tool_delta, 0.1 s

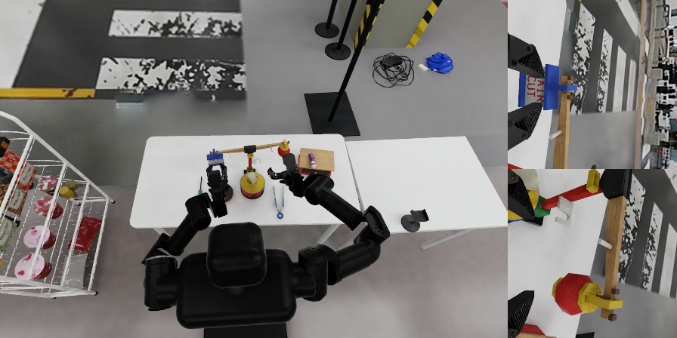R 135 1172 686, -28 57 77, 94 -1 34, 83. L -168 1090 627, -17 32 93, 99 2 17, 30. Camera 1395, 1 87 49, 100 -1 0

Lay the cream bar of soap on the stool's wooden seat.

R486465499509495493501 L500500500500500500502
